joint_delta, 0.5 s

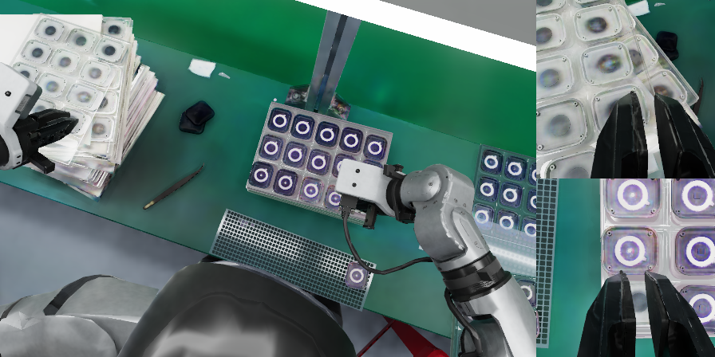R joints -55 -44 49 -5 6 38 68, 261 -55 76, -8 44 -89, 99 17 -1, 10. L joints 52 61 83 -28 -59 64 -42, 164 346 206, 68 -11 -72, -15 -99 1, 10. Camera 102 20 720, 20 9 -98, 43 -90 0

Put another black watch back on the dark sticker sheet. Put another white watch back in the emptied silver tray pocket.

R468523503548498492511499 L531512522537527501471498
